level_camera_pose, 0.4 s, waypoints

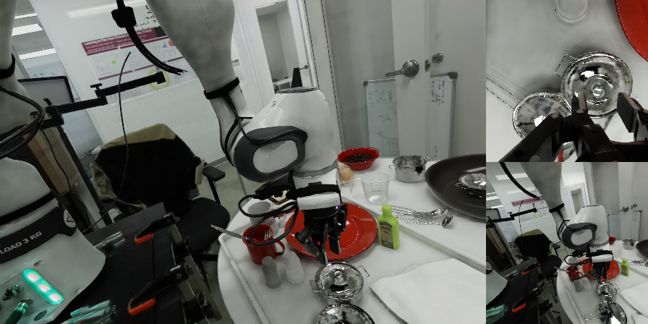R 75 391 398, -1 100 -1, 82 1 57, 37. Camera 507, -10 34 93, 96 28 0
R519598350499600499582501557037

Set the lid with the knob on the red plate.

R521609349500600501584500554038
